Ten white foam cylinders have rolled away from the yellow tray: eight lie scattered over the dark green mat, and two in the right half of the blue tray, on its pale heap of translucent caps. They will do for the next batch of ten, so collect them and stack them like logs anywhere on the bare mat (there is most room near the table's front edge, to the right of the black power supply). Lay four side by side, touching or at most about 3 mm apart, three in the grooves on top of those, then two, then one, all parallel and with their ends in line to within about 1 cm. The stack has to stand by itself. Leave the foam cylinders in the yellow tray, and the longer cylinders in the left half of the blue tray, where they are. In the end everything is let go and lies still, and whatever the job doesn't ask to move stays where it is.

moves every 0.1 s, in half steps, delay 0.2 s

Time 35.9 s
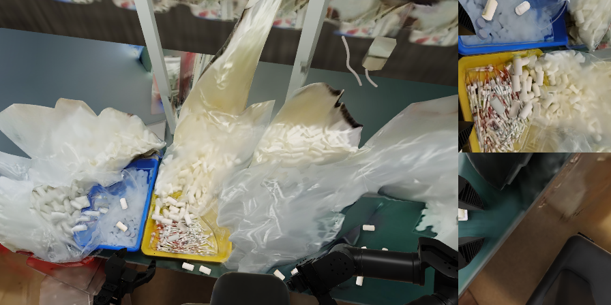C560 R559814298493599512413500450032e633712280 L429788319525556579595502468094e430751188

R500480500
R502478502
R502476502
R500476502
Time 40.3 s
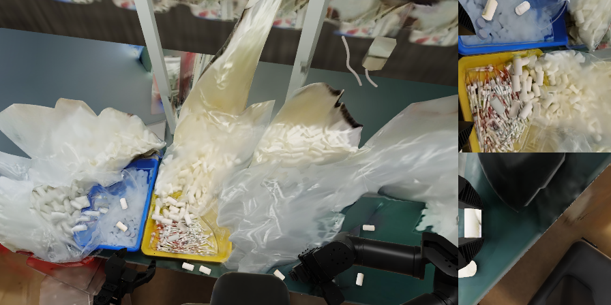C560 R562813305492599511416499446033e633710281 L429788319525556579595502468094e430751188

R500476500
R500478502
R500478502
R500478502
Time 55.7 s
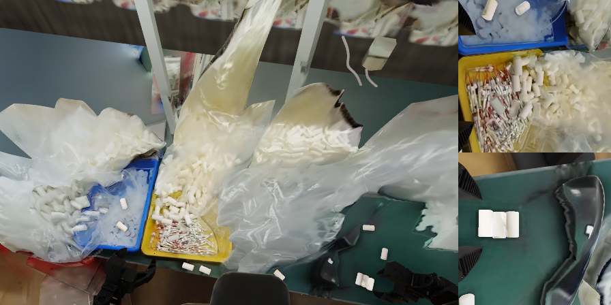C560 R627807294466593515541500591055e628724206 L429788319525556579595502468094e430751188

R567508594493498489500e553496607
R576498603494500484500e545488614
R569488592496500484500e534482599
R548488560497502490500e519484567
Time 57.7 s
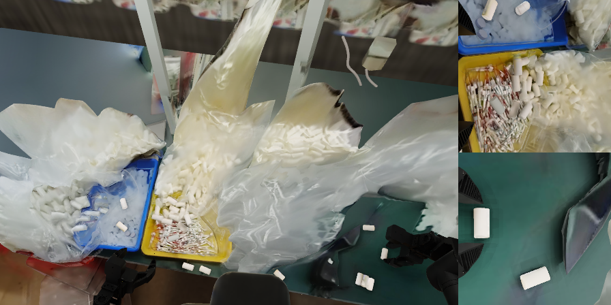C560 R644812319478597509539500592048e640721235 L429788319525556579595502468094e430751188

R496510502
R498506502500500502484
R500500502502500500484
R500498502502500500488
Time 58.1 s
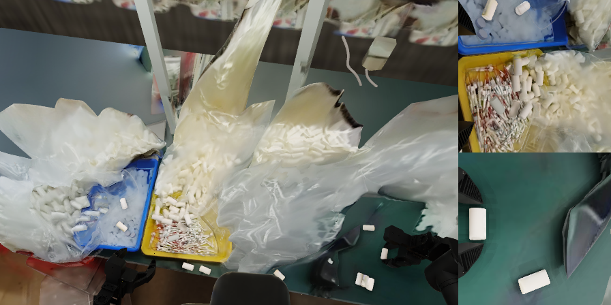C560 R644814319477597509539500592046e640721236 L429788319525556579595502468094e430751188

R498498502500500500495
R500494502
R502490500
R504484500
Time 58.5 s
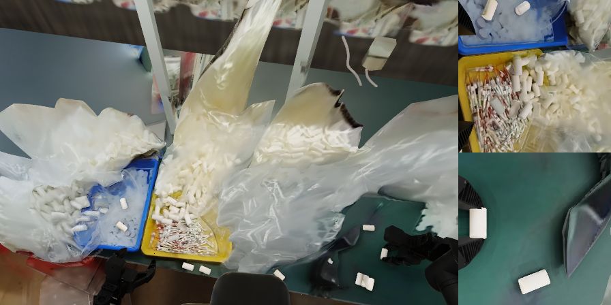C560 R644814319477597509539501592032e640721236 L429788319525556579595502468094e430751188

R504482500
R504480502
R502480502
R502480502
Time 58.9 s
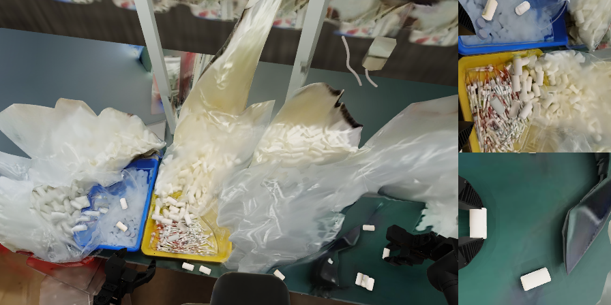C560 R645811319477597509539501592032e640721234 L429788319525556579595502468094e430751188

R502480502
R502486502
R500494502
hold
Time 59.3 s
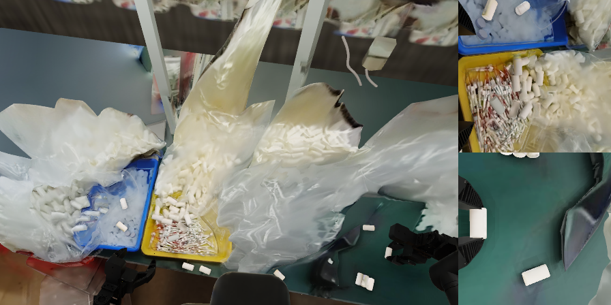C560 R645807319477597509539501592032e640721233 L429788319525556579595502468094e430751188

hold
R493502487502500502500e496506482
R475510454503500508500e487514449
R456514416504500516500e473518412
R445508393506500518500e459516387
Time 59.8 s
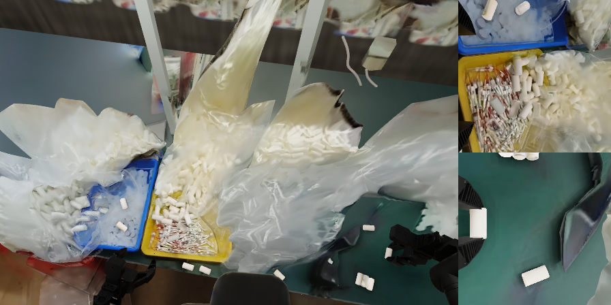C560 R643808315475596510539500592032e637723227 L429788319525556579595502468094e430751188

R449498388507502513500e448508382
R459490406507502507500e448498401
R474488440e464494437
R488492477e486496475
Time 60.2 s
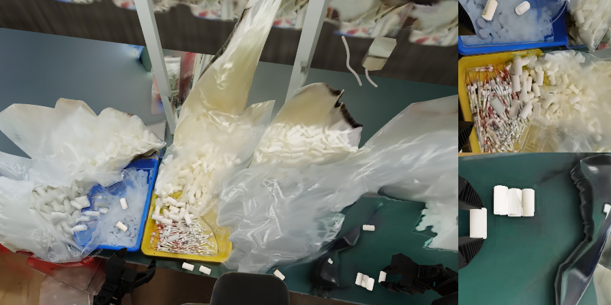C560 R634809296466593514541501591032e631725210 L429788319525556579595502468094e430751188

R496496498
hold
hold
hold
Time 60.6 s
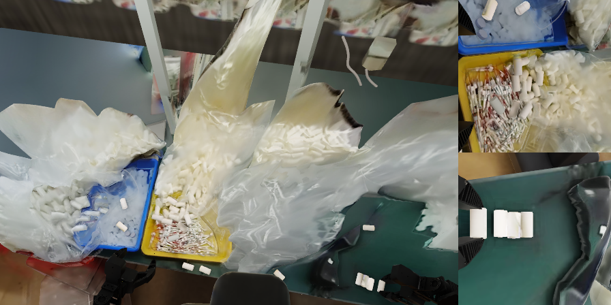C560 R632808291466593515541500591032e627724204 L429788319525556579595502468094e430751188

R498506500
R496512502
R492518503
R494520503500502502500
R494518503
R494518503
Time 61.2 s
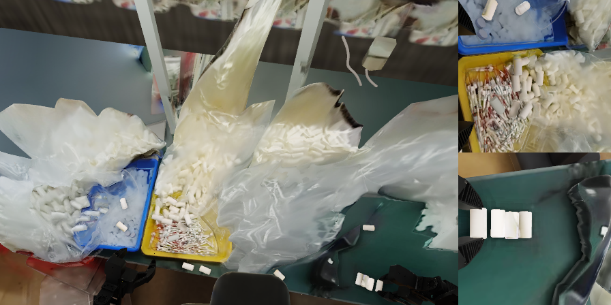C560 R631810292466593515540500591032e627725204 L429788319525556579595502468094e430751188

R494514503
R496512500
R500506502500500500518
R500502502498500500518
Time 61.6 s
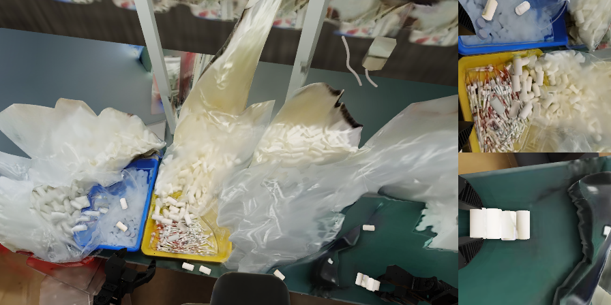C560 R630813292465592515541500591032e628725205 L429788319525556579595502468094e430751188

R500500500500500500514
R500500500500500500505
R500496500
R502492500
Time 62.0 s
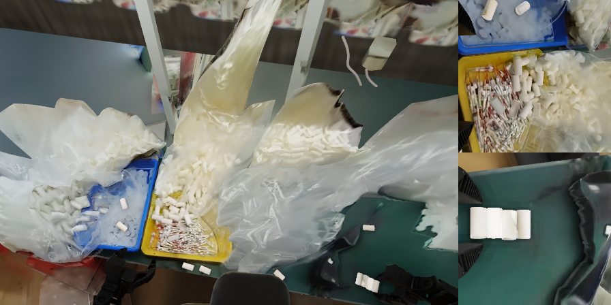C560 R630813292465593515541501591049e628725205 L429788319525556579595502468094e430751188

R506486497
R508484495
R506482497
R504480500
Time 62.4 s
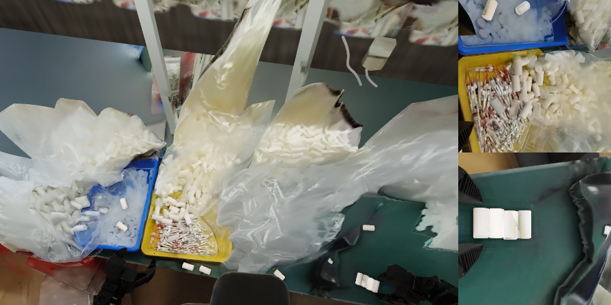C560 R631812292465593515541501591049e628725205 L429788319525556579595502468094e430751188

R502480500
R502482500
R502490500
R502496500
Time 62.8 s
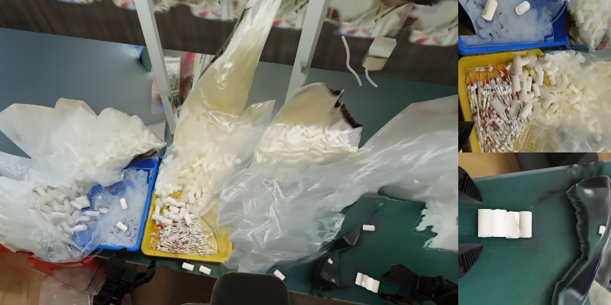C560 R631808292465593515541500591049e627724204 L429788319525556579595502468094e430751188

hold
hold
R502500504500500498500e505498506
R510502519498496496500e518492524
R518504544495490490500e538486555
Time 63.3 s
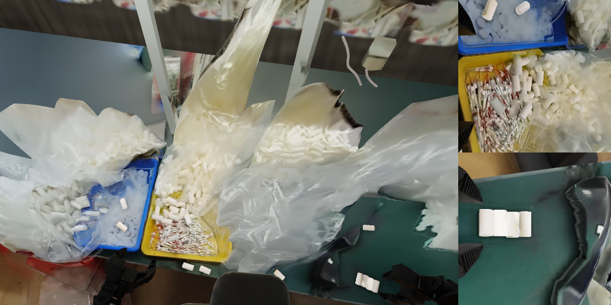C560 R632807292465593515541500591049e628724205 L429788319525556579595502468094e430751188

R527506568492486485500e548480584
R527506586492482481500e553474605
R524506600492478479500e548470624
R517504611492478477500e537470635
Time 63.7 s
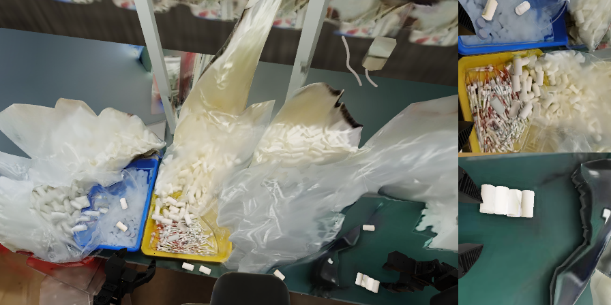C560 R635807302472596509534501594049e634721217 L429788319525556579595502468094e430751188

R508502618494478477500e524470640
R498498619496478476500e509472636
R489496612498480478500e498476623
R482496600500484482500e488482606
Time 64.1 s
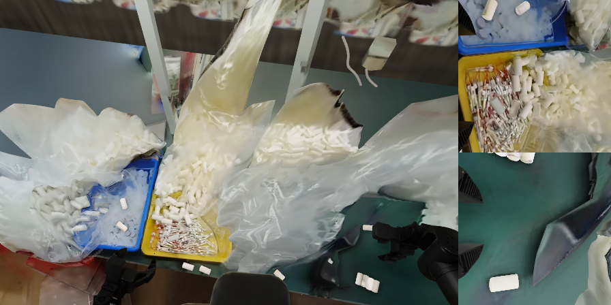C560 R638808325487599501518502598049e641715243 L429788319525556579595502468094e430751188

R483496574501488486500e488486578
R490496545501492490500e491490547
R498500518e496496519
R504502504
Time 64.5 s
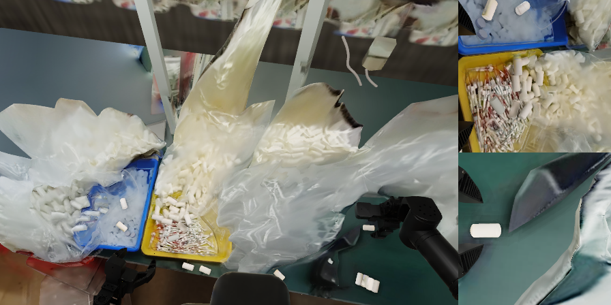C560 R634807343499600500507500600049e640711263 L429788319525556579595502468094e430751188

R504500502
hold
hold
hold
